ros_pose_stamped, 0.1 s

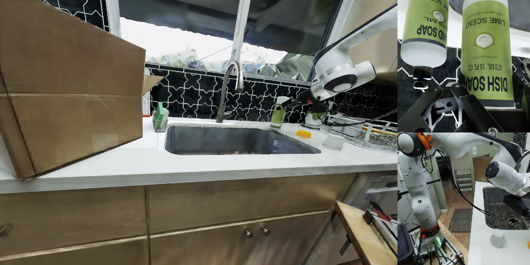R 501 461 398, 36 72 -59, -89 45 0, 54. Camera -426 471 460, 81 49 -33, 54 -83 10
pose: {position: {x: 0.5008, y: 0.4609, z: 0.3980}, orientation: {x: -0.465, y: 0.759, z: 0.240, w: 0.387}}
gripper: {position: 0.0541}

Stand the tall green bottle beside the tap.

pose: {position: {x: 0.5180, y: 0.5400, z: 0.3861}, orientation: {x: -0.461, y: 0.761, z: 0.236, w: 0.390}}
gripper: {position: 0.0143}
